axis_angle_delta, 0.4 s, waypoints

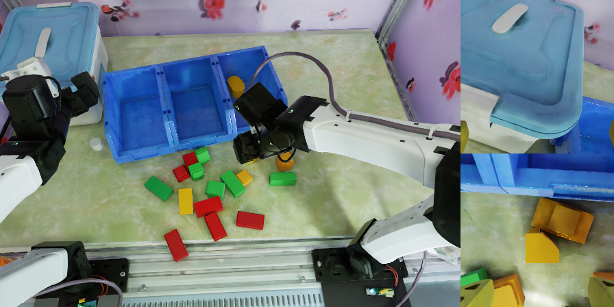R 261 -94 86, 39 15 -91, 30 -95 -3, 59. L 368 334 198, 92 22 -33, 30 -93 22, 93. Camera -106 -15 707, 50 -2 -87, -5 -100 0

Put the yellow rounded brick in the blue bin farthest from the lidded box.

right position: 0.6 0.2 -5.7; rotation: -0.16 -0.95 -0.28 6.4; gripper: 5.9
